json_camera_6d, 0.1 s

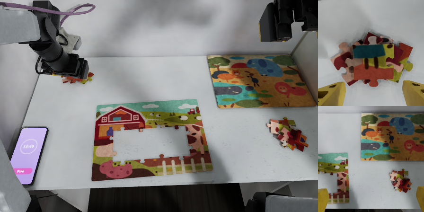R 242 -127 394, -5 8 100, 100 -5 5, 94. L -274 -101 702, 1 28 96, 99 12 -4, 62. Camera 571, 2 -56 -83
{"right": {"position": [0.242, -0.127, 0.394], "rotation": [-0.052, -0.995, 0.080, 0.998, -0.048, 0.050], "gripper": 0.094}, "left": {"position": [-0.274, -0.101, 0.702], "rotation": [0.129, -0.953, 0.272, 0.992, 0.123, -0.040], "gripper": 0.062}}

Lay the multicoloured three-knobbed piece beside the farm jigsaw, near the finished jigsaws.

{"right": {"position": [0.242, -0.127, 0.394], "rotation": [-0.052, -0.995, 0.080, 0.998, -0.048, 0.050], "gripper": 0.094}, "left": {"position": [-0.275, -0.098, 0.713], "rotation": [0.130, -0.957, 0.259, 0.992, 0.124, -0.037], "gripper": 0.061}}
